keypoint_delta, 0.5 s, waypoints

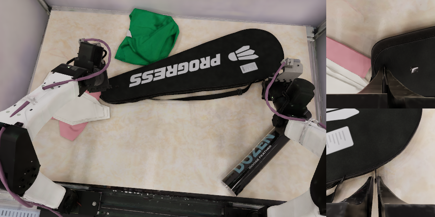R 386 744 296, 6 51 86, 100 0 -7, 4. L -226 730 283, -5 90 43, 99 -1 15, 0. Camera 776, -1 97 26, 100 1 0

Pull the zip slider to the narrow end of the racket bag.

R449500491505502500496502500 L497507496497504494497503493
